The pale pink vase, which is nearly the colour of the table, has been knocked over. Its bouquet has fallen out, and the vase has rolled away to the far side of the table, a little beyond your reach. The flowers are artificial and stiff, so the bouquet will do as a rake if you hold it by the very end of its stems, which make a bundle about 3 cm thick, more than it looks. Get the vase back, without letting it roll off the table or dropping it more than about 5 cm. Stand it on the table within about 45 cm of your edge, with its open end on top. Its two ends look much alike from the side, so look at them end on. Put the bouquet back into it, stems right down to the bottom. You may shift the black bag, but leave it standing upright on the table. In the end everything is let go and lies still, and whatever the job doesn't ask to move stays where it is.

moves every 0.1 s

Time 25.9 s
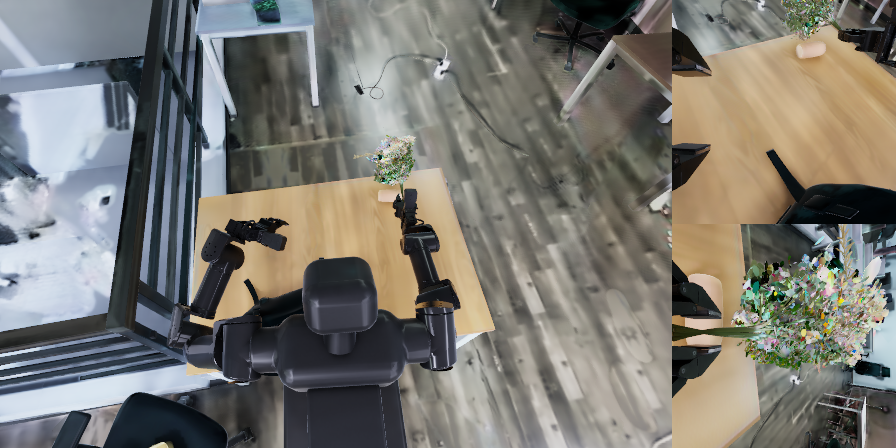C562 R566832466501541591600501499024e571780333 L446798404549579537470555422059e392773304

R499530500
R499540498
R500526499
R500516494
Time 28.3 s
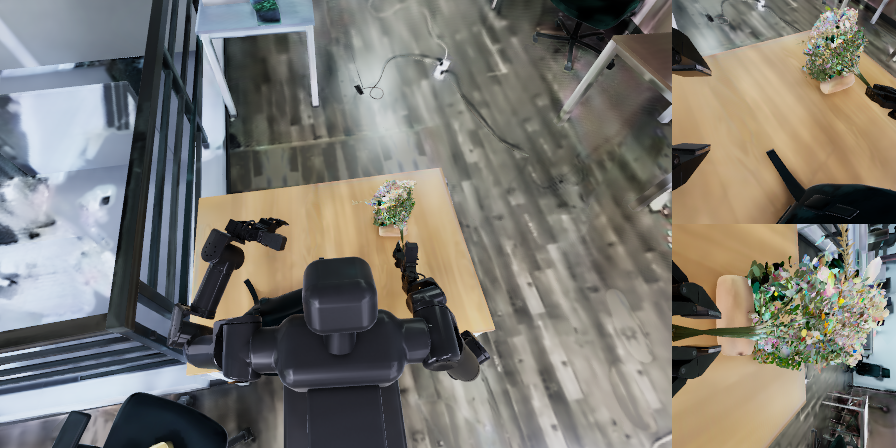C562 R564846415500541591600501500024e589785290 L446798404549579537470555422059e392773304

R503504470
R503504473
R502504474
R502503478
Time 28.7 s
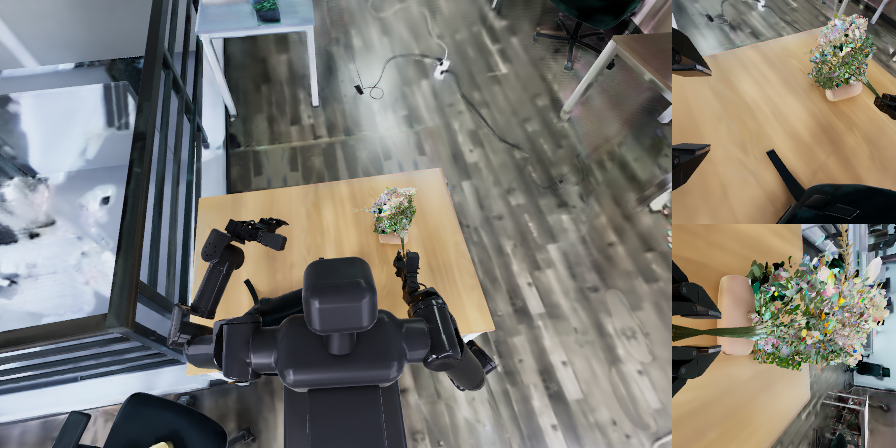C562 R564846406500541591600501499024e591783283 L446798404549579537470555422059e392773304

R502503480
R503503484
R503503486
R502503487
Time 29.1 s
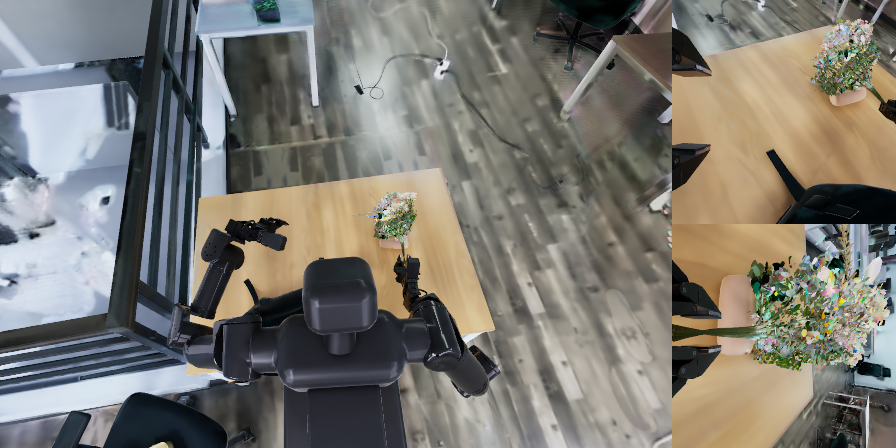C562 R564846400500541591600501500024e593782279 L446798404549579537470555422059e392773304

R502503487
R502481494
R502460501
R501445507
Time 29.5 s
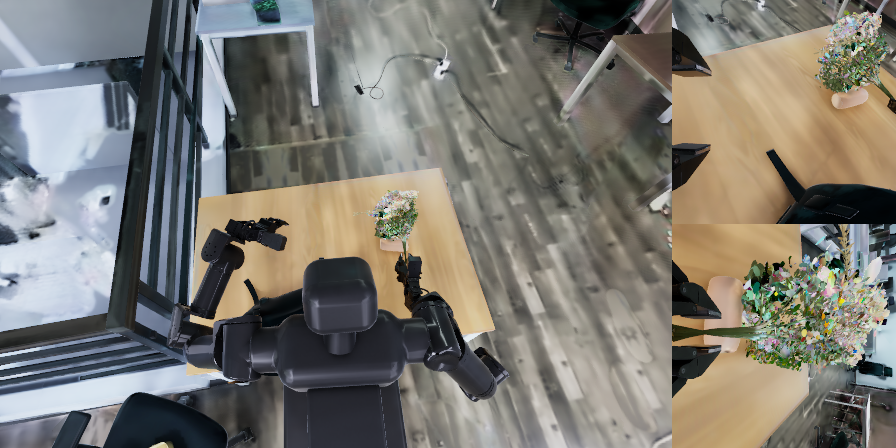C562 R564836399501542591600500499024e597778277 L446798404549579537470555422059e392773304

R501445507
R501467504
R501488501
R501502498
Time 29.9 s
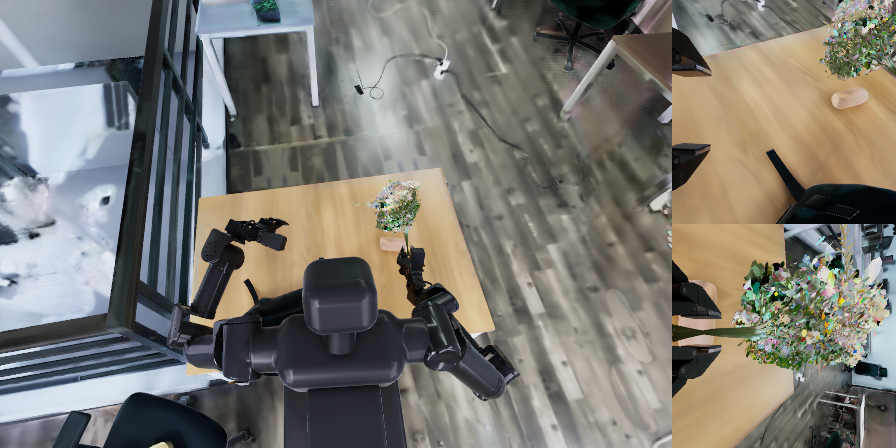C562 R564825401500542591600500500024e602775277 L446798404549579537470555422059e392773304

R501502498
R501501499
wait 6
R494505501500498501490e498502502
R477517502501492501490e491509506
R453532502503484501490e483516513
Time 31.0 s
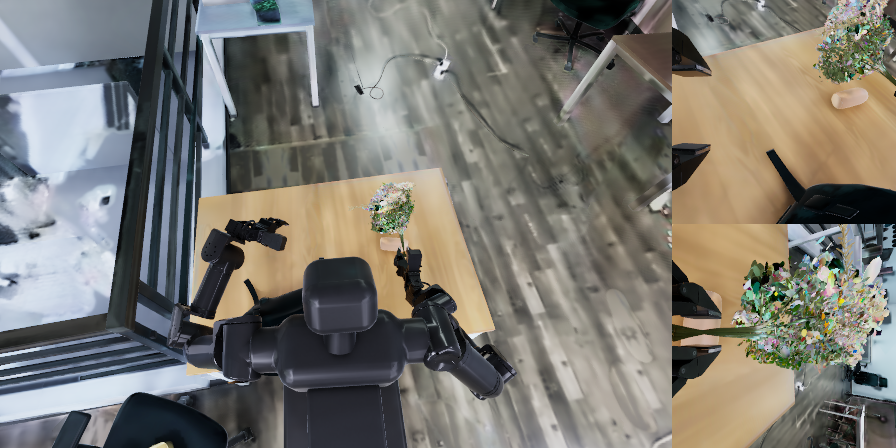C562 R558830401493541591600501508024e600777279 L446798404549579537470555422059e392773304

R431540498504478502490e477520519
R421540491503475501490e475520521
R426533487503476500490e477517520
R449520490502483500490e485511514
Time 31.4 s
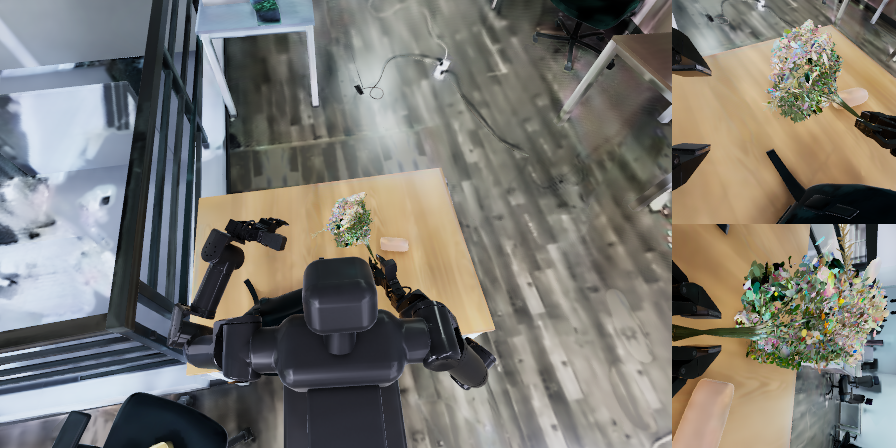C562 R530844398463537585592501539024e592783285 L446798404549579537470555422059e392773304

R479508496501492500490e493504507
R495500501
hold
hold
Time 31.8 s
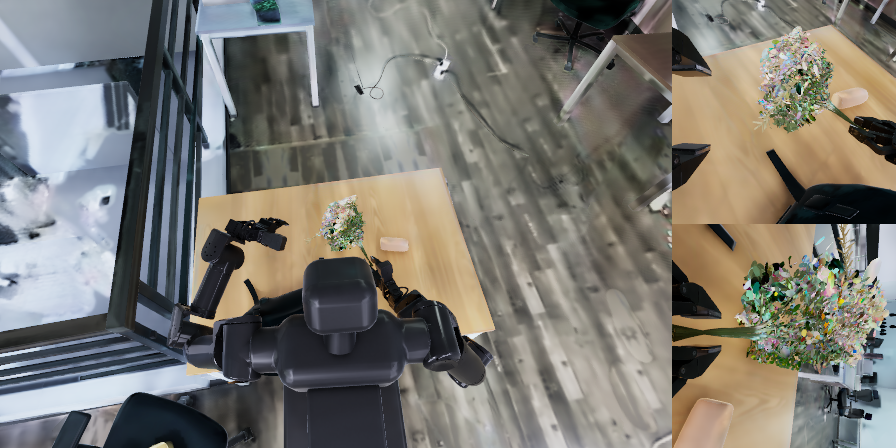C562 R527845397460536584590501543024e590784286 L446798404549579537470555422059e392773304

hold
hold
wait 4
R500509500
R500519500
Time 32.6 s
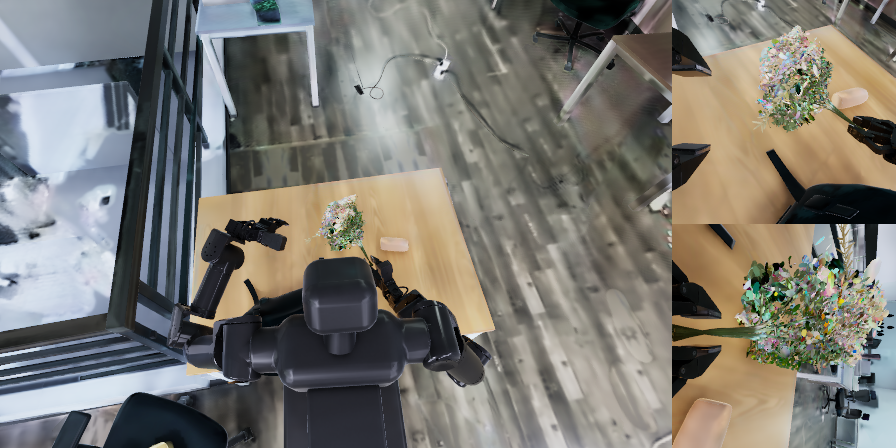C562 R526847398459535584590501543024e589785287 L446798404549579537470555422059e392773304

R499525499
R499525500
R500523499
R501521498
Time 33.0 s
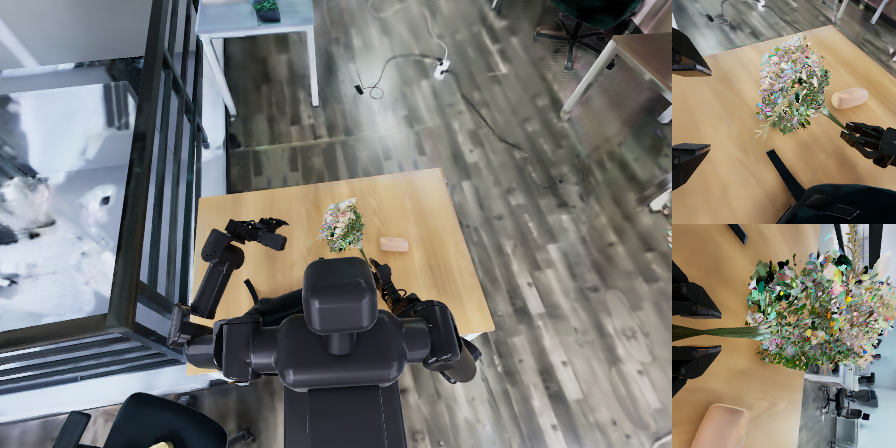C562 R526855398459535585590501543024e584788289 L446798404549579537470555422059e392773304

R501518498
R501518498
R501517498
R500517498
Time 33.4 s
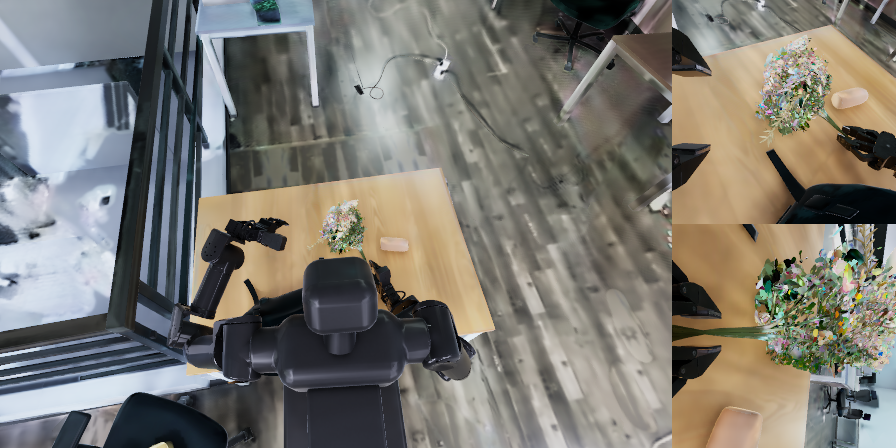C562 R526860398459535585590501543024e580789291 L446798404549579537470555422059e392773304

R500512498500501499527
R500507497499501499527
R501503498499500500523
R501501499500500500507
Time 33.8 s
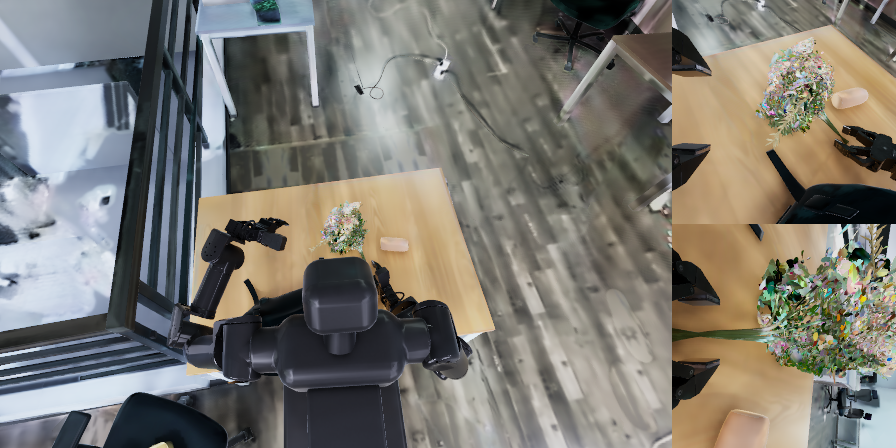C562 R526862398460535585590500543049e578790292 L446798404549579537470555422059e392773304

R502502498
R501502499
hold
hold
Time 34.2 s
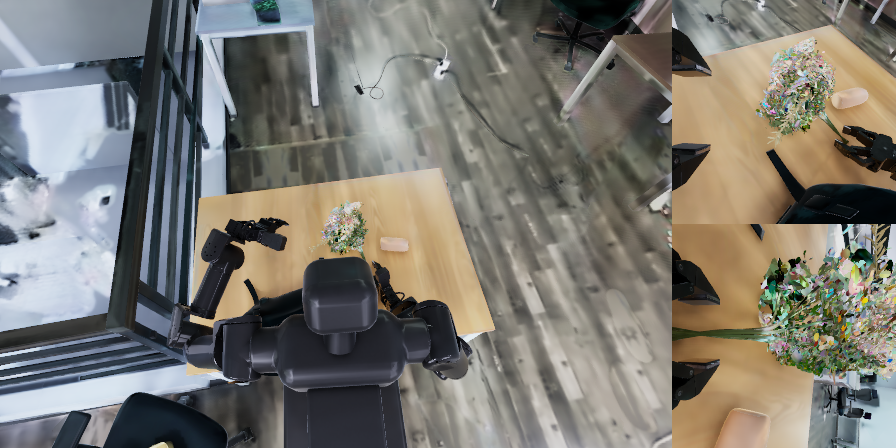C562 R526862398460535585590500543049e580789291 L446798404549579537470555422059e392773304

R502483498500500500521
R503465497500500500521
R507454497500500500540
R510455497500500500530
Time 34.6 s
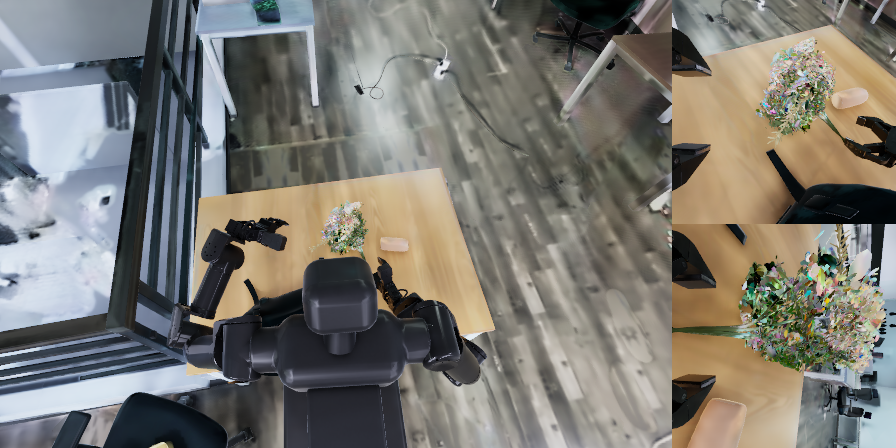C562 R528849397460536585591500542084e588786287 L446798404549579537470555422059e392773304

R508473498501500501519
R503491499500500501505
R500501498
hold
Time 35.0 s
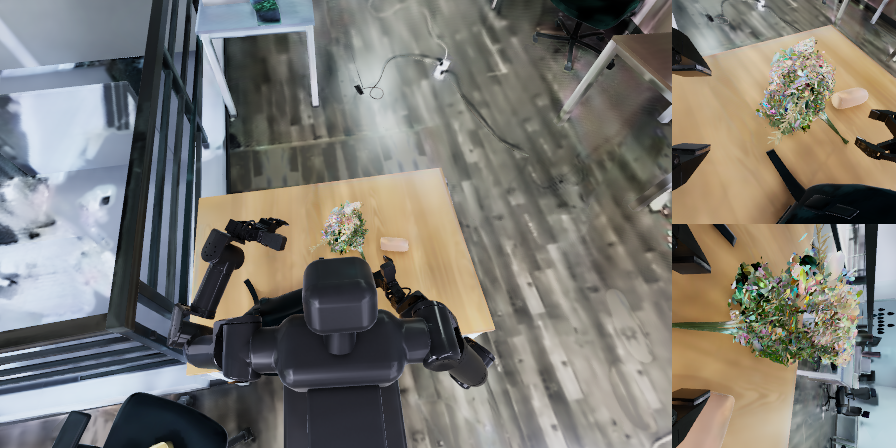C562 R529845397460535585591500542096e592784286 L446798404549579537470555422059e392773304

hold
hold
R503499503e500500501
R509498509500504502500e499501502
R518496519499510504500e497502505
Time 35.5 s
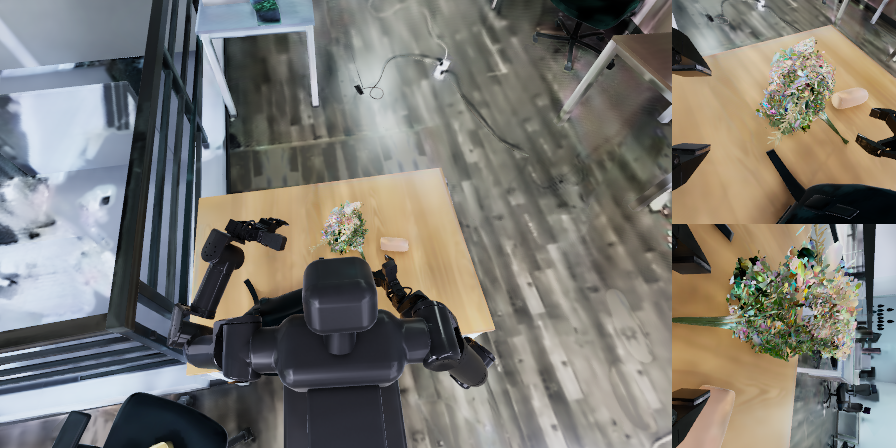C562 R532845399463535586592503539096e591784286 L446798404549579537470555422059e392773304

R526495528498516505500e495504507
R534492535498520507500e493505510
R541493537497523510500e492505512
R548494538495525511500e491505513
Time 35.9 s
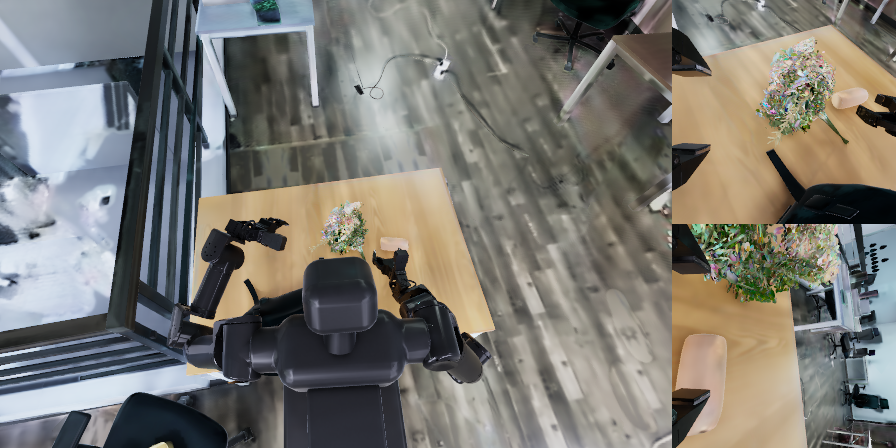C562 R547843411486537592598516509096e589785290 L446798404549579537470555422059e392773304

R552496537494528513500e490505515
R554499533493530515500e489505517
R552503527491530517500e488505518
R548506520489530518500e488505518
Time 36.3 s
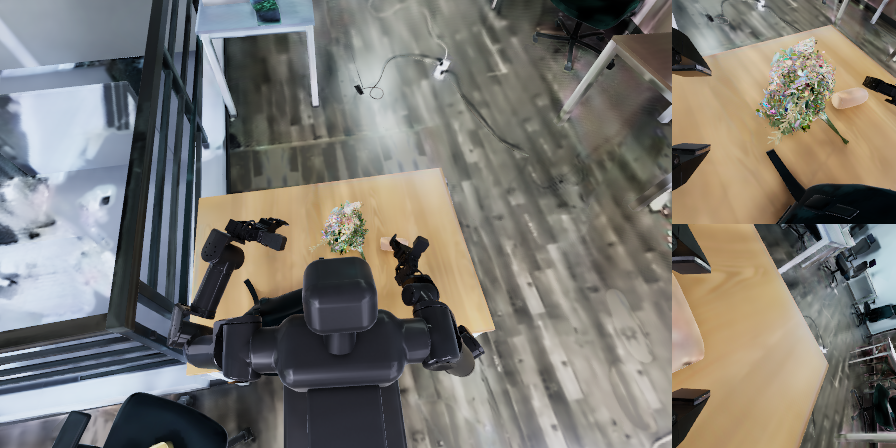C562 R569845421515549586587536465096e585787296 L446798404549579537470555422059e392773304

R541510514488529520500e487504519
R532513508487528522500e487503520
R522514503485526523500e487503520
R510514500485523524500e487502520
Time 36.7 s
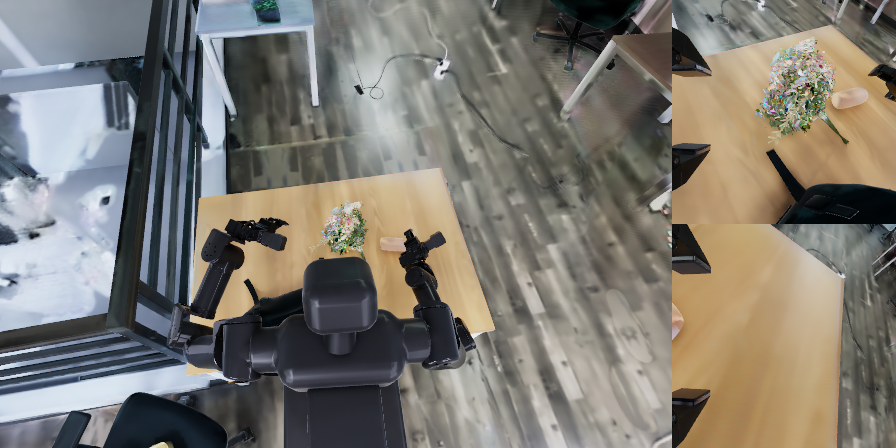C562 R581851422525572565551547428096e580788303 L446798404549579537470555422059e392773304

R499512498485520526500e487501519
R489510497485517526500e487500519
R482505497486514525500e488500518
R476501497487511524500e489499517
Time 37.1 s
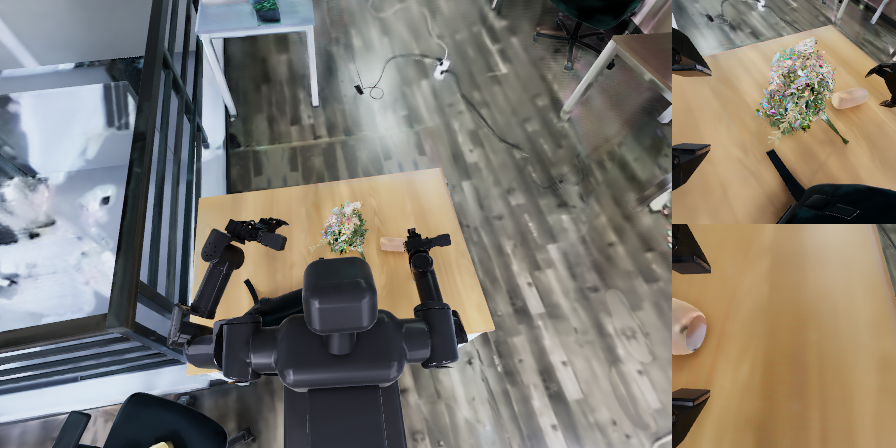C562 R575856419507590543515542410096e576789310 L446798404549579537470555422059e392773304

R474497498489509523500e490499515
R473494499490507521500e491499513
R474492499492505518500e492498512
R478491500494503515500e493499509
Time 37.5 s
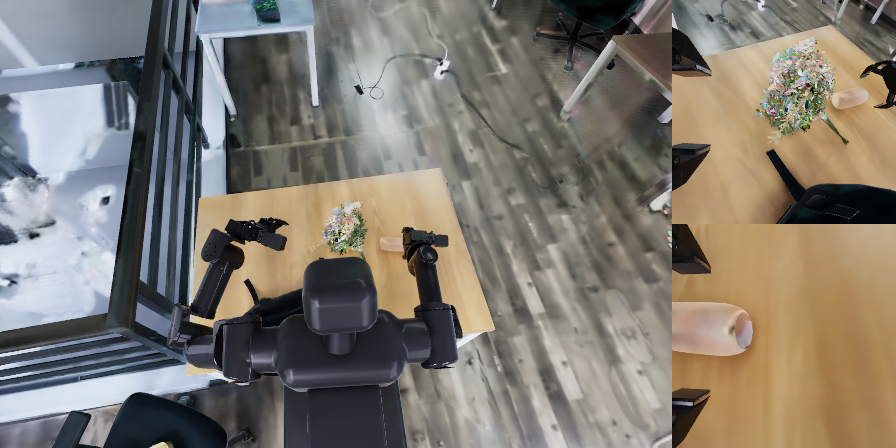C562 R565854418484594531496531405096e573788315 L446798404549579537470555422059e392773304

R484493500495502511500e495499507
R491495502498501506500e497499505
R496497502e498499503
hold
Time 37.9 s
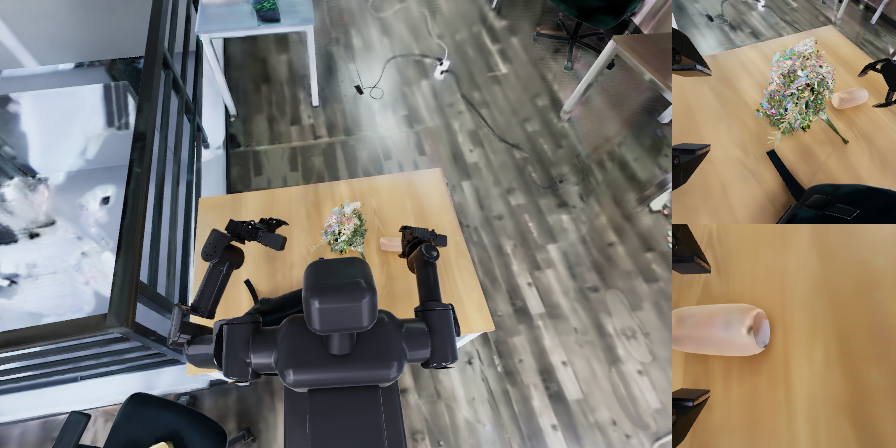C562 R562852418477593529492528404096e572788317 L446798404549579537470555422059e392773304

hold
hold
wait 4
R496508503499500500490
R494516506499500501490
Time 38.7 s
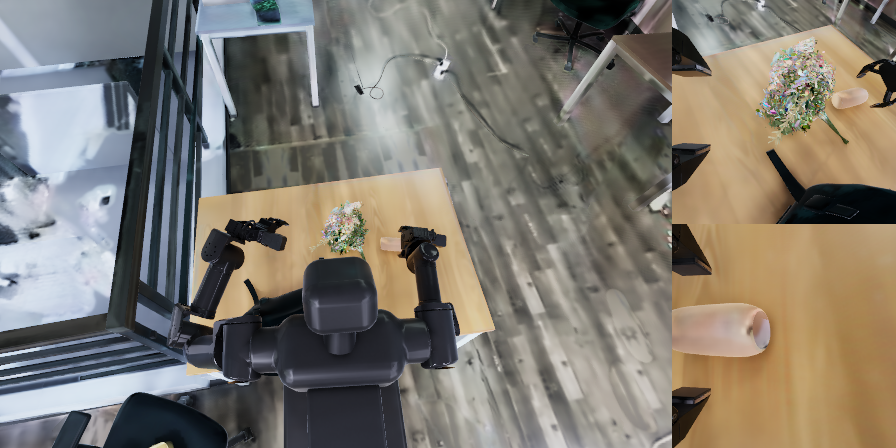C562 R561854419476593528492527404092e571788318 L446798404549579537470555422059e392773304

R492517506500499500492
R495513504e507495508
R496510503500500500494e509495507
R500509502499500499495
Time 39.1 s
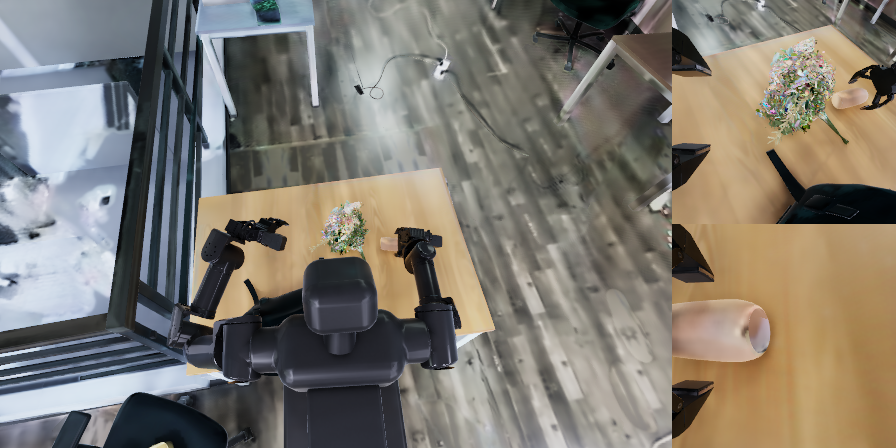C562 R558859420476593528492527404084e572786321 L446798404549579537470555422059e392773304

R499508502
R499505502
R498504501500500500494
R498505501500499500494e506497504
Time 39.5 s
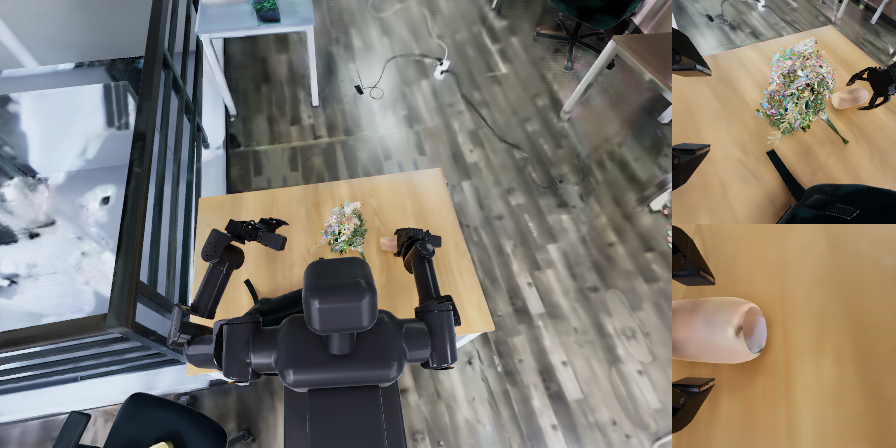C562 R558861421475593528492527404079e572785323 L446798404549579537470555422059e392773304

R498506502e507496504
R502506502
R500505501
R500503500500501500460
